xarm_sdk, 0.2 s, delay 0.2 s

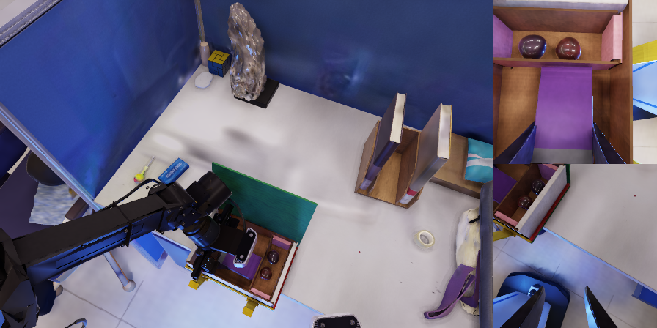R 210 -207 102, 55 19 -82, 33 -95 0, 40. L 340 5 39, -8 -49 -87, -99 16 0, 53. Camera 166 -77 747, 50 13 -86, 24 -97 0
right.set_servo_cartesian([210.1, -207.1, 102.1, 179.9, -35.4, 19.1])
right.set_gripper_position(391)
left.set_servo_cartesian([339.6, 4.6, 38.6, 179.7, -29.9, -99.2])
left.set_gripper_position(517)

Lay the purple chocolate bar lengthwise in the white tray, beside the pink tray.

right.set_servo_cartesian([210.0, -207.1, 102.0, 179.9, -35.4, 19.1])
left.set_servo_cartesian([340.7, 3.3, 28.5, 180.0, -31.7, -99.2])
left.set_gripper_position(392)
